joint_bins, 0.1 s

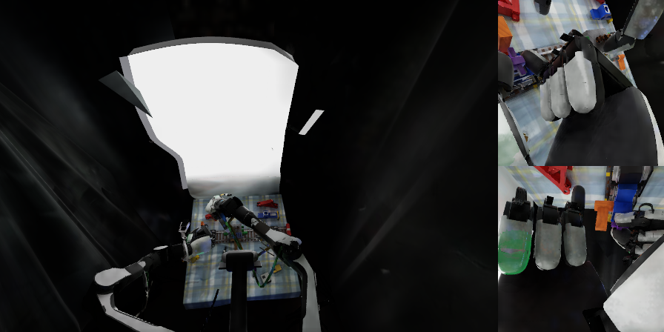R joints -4 -114 115 3 -37 -77, 518 96 98, -51 21 -84, -74 -60 30, 90, tips 48 137 67, 57 20 76, 27 85 -6, 44 78 -15, 57 75 -29. L joints 48 -55 69 52 -45 101, 491 195 83, 60 7 -80, 0 -100 -9, 10, tips 38 -90 69, 41 -57 75, 19 -77 4, 34 -75 -9, 48 -74 -22. Camera -47 -45 1183, 64 0 -77, -3 -100 -3

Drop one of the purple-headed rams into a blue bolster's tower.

128 128 128 128 128 128 255 128 128 128 128 128 128 128 128 128 128 128 128 128 128 128 128 128 128 128 128 128 75 128 127 128 128 129 128 128 128 128 128 128 128 128 128 128
